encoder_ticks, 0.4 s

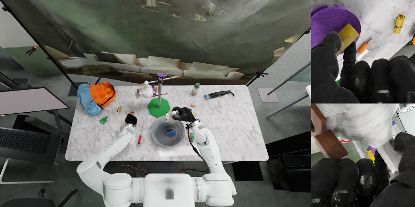R joints -94 -63 80 -115 -31 -4 12, 442 -70 313, -2 93 -37, -99 -7 -11, 20, tips -20 -149 180, -16 -170 174, -14 -128 91, -2 -131 77, 6 -133 70. L joints 67 -40 -30 -93 71 23 -19, 478 246 40, 4 5 -100, 99 10 4, 10, tips -24 154 192, -10 159 185, -29 126 96, -17 127 82, -2 122 75. Camera 47 55 1313, 43 -1 -90, -1 -100 0
980,1329,2953,735,1697,1999,2184,20,-20,-149,180,-16,-170,174,-14,-128,91,-2,-131,77,6,-133,70,2811,1596,1711,992,2858,2306,1831,10,-24,154,192,-10,159,185,-29,126,96,-17,127,82,-2,122,75

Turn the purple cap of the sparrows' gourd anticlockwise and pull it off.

980,1329,2953,735,1697,1999,2184,0,-20,-150,180,-16,-170,174,-14,-128,91,-2,-131,77,6,-133,70,2816,1584,1714,1013,2861,2308,1844,16,-27,152,193,-11,161,187,-29,126,96,-17,127,82,-2,122,75
